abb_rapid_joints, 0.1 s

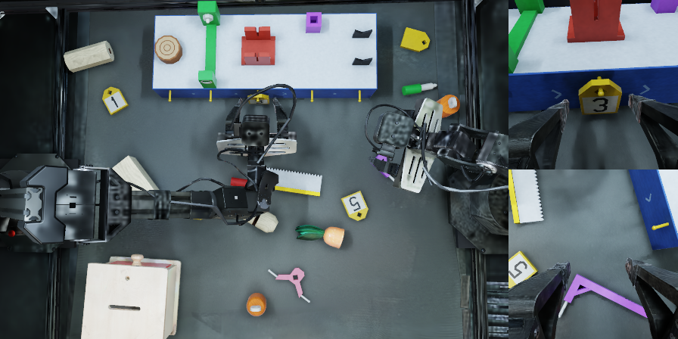R joints -25 -31 62 6 25 -13, 106 -219 97, 19 53 -83, 96 -27 5, 56. L joints 0 41 0 74 75 -131, 198 4 41, 94 -1 -35, -1 -100 1, 61. Camera -5 -37 868, 8 6 -99, 0 -100 -6
T_ROB_R: MoveAbsJ [-24.8,-31.1,61.7,5.5,24.7,-13.1], vmax, fine, tool0;
T_ROB_R: g_MoveTo 56.0;
T_ROB_L: MoveAbsJ [-0.3,41.5,0.0,73.9,75.4,-131.5], vmax, fine, tool0;
T_ROB_L: g_MoveTo 60.9;

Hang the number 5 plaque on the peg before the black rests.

T_ROB_R: MoveAbsJ [-22.1,-29.1,59.5,9.7,28.7,-32.8], vmax, fine, tool0;
T_ROB_R: g_MoveTo 55.7;
T_ROB_L: MoveAbsJ [-2.6,40.5,-0.1,72.4,77.2,-131.0], vmax, fine, tool0;
T_ROB_L: g_MoveTo 61.1;
